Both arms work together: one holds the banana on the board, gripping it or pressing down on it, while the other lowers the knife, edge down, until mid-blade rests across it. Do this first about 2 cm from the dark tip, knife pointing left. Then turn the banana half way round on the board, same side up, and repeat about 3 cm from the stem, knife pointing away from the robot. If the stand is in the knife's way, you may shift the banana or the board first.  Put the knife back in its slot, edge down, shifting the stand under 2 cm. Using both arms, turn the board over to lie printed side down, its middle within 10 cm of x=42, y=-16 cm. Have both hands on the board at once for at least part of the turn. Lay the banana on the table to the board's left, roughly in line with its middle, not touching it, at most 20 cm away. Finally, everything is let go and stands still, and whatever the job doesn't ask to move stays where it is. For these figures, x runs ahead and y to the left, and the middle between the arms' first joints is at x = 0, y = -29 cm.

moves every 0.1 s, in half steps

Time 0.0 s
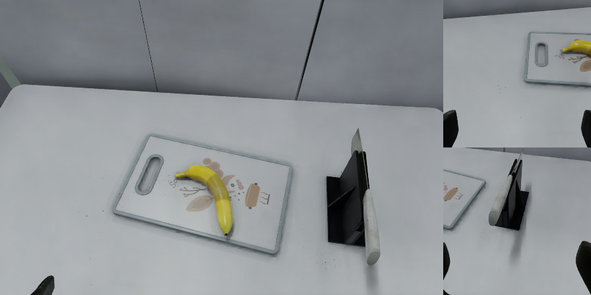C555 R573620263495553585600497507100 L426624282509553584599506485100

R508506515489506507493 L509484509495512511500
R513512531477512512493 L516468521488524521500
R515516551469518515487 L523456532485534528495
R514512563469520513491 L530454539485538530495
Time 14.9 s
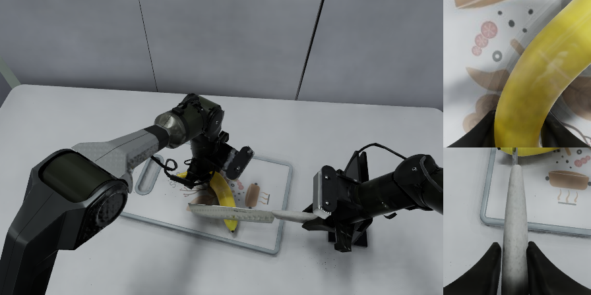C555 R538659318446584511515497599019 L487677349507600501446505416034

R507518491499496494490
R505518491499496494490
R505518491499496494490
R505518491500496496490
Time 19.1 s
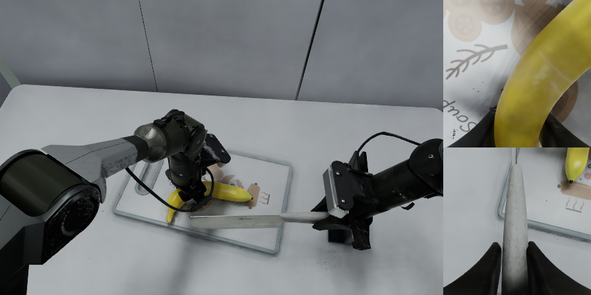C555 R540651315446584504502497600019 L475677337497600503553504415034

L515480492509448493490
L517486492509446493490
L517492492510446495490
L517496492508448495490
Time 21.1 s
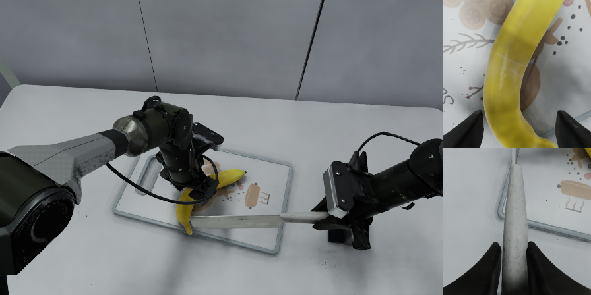C555 R540651315446584504502497600019 L481668334515599498573488433058

L555472553500528476500
L540486536498520484500
L516488519507548489500
L501486510517580492500
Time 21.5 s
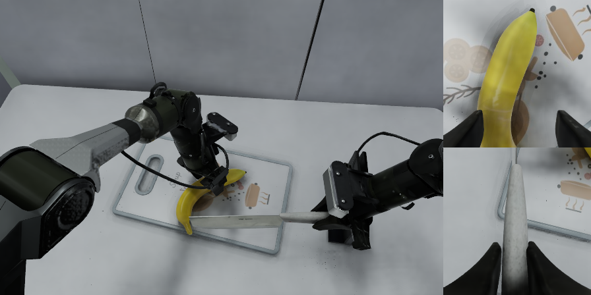C555 R540651315446584504502497600018 L488668339523597495557482420058

L508484519517572490500
L519484528513546487500
L523486532507522487500
L521486528505512489500
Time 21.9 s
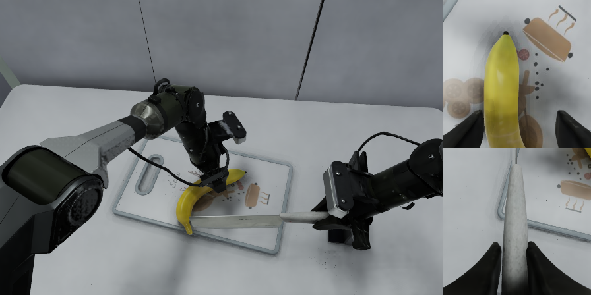C555 R540651315446584504502497600018 L492668342528596494533485407058

L515484525503510492500
L510484521503508492500
L508484517503508492500
L508484517503506494500
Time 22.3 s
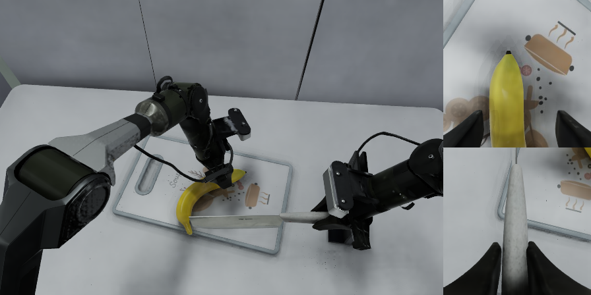C555 R540651315446584504502497600018 L495668344531595494529484406058

L508484519503506494500
L506484520503506494500
L501484514502504496500
L497482510
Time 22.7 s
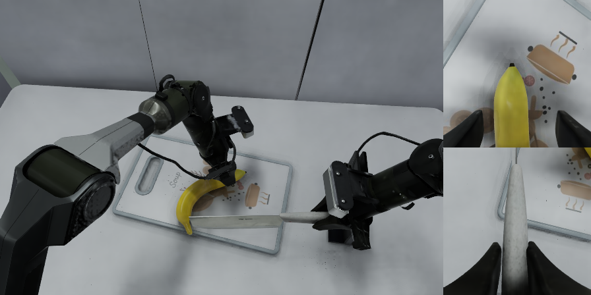C555 R540651315446584504502497600018 L497668346534594493526484405058

L493482507
L493484507
L493484507
L493484507
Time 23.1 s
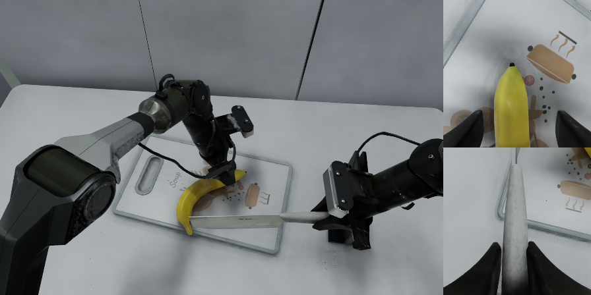C555 R540651315446584504502497600018 L497668346534594493526484405058

L495486507
L497486506
L498490504
L500492502
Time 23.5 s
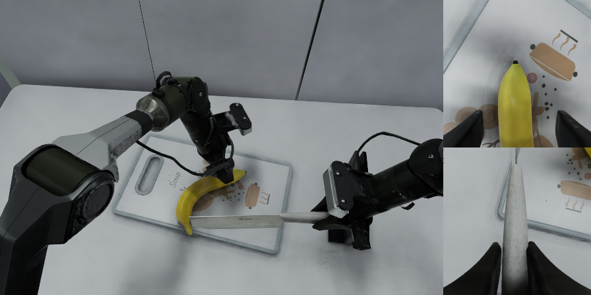C555 R540651315446584504502497600018 L496667347534594493526484405058

L500494500
L500496500
hold
hold
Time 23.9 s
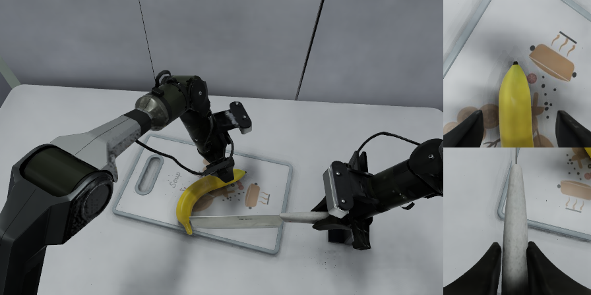C555 R540651315446584504502497600018 L497666347534594494526484405058

hold
R493496473500510502490 L496520498494494501492
R486494443500520502490 L490538499486486501492
R485496445500520502490 L490540499486484501500
R480496444498526504490 L496548496488488501500
